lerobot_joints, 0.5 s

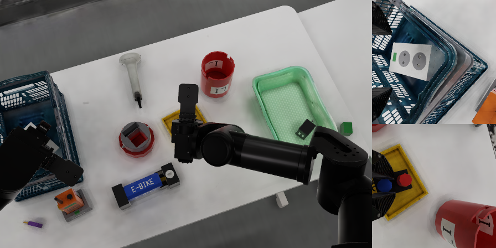R joints -48 -33 76 -84 -108 5 -68, 528 -172 68, 47 -19 -86, -38 -92 0, 20. L joints -79 43 -104 -89 -37 11 -62, 579 245 162, 42 20 -89, -60 79 -10, 79. Camera 129 -21 1166, 34 -12 -93, -34 -94 0
{"right_j1.pos": -47.5, "right_j2.pos": -32.5, "right_j3.pos": 75.6, "right_j4.pos": -84.3, "right_j5.pos": -108.1, "right_j6.pos": 4.8, "right_j7.pos": -67.7, "right_grip.pos": 19, "left_j1.pos": -79.5, "left_j2.pos": 43.1, "left_j3.pos": -103.8, "left_j4.pos": -89.1, "left_j5.pos": -36.8, "left_j6.pos": 11.1, "left_j7.pos": -62.3, "left_grip.pos": 78}

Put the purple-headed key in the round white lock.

{"right_j1.pos": -47.5, "right_j2.pos": -33.9, "right_j3.pos": 75.1, "right_j4.pos": -87.9, "right_j5.pos": -108.8, "right_j6.pos": 4.4, "right_j7.pos": -69.8, "right_grip.pos": 33, "left_j1.pos": -82.7, "left_j2.pos": 52.2, "left_j3.pos": -102.5, "left_j4.pos": -106.5, "left_j5.pos": -37.8, "left_j6.pos": 15.9, "left_j7.pos": -70.1, "left_grip.pos": 34}
